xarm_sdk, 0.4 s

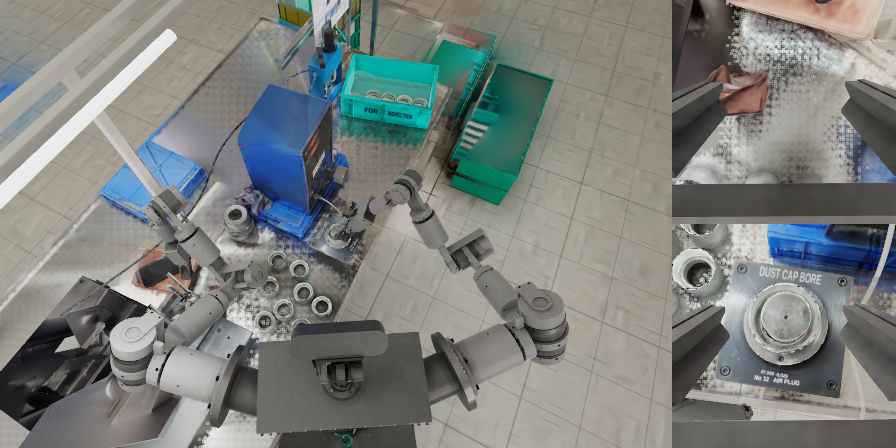R 482 -29 176, 20 45 -87, 92 -39 0, 73. L 388 476 138, -3 -1 -100, 100 -1 -2, 74. Camera -142 -1 1390, 46 -1 -89, -6 -100 -2
right.set_servo_cartesian([481.8, -29.0, 175.5, 179.7, -29.7, 67.2])
right.set_gripper_position(831)
left.set_servo_cartesian([387.7, 476.4, 138.3, -178.6, 0.5, 89.3])
left.set_gripper_position(850)

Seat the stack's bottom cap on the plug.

finish()
